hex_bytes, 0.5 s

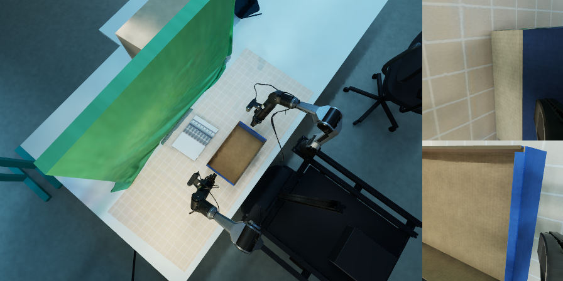R 243 1092 329, -36 86 -37, 48 51 71, 0. L 5 1096 31, 29 80 52, 53 -59 62, 0. Camera 1218, 0 98 21, 100 0 0

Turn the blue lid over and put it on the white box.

80681283B87E7FF7FCFFF7FD7FC80B800800800FFF
